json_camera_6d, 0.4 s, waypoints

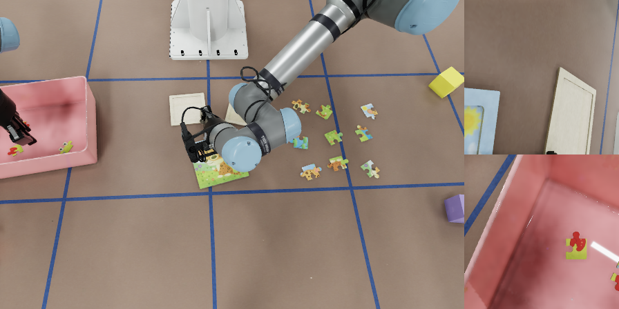R -541 -51 807, -4 41 91, -59 -75 31, 40. L -84 -102 920, -36 -34 87, -26 -86 -44, 0. Camera 815, 4 -41 -91
{"right": {"position": [-0.541, -0.051, 0.807], "rotation": [-0.809, 0.520, -0.273, -0.586, -0.749, 0.310], "gripper": 0.040}, "left": {"position": [-0.084, -0.102, 0.920], "rotation": [-0.896, 0.386, -0.218, -0.264, -0.859, -0.438], "gripper": 0.000}}

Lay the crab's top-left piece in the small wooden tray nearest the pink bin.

{"right": {"position": [-0.607, -0.028, 0.853], "rotation": [-0.810, 0.519, -0.271, -0.584, -0.751, 0.308], "gripper": 0.039}, "left": {"position": [-0.084, -0.102, 0.920], "rotation": [-0.896, 0.386, -0.218, -0.264, -0.859, -0.438], "gripper": 0.000}}
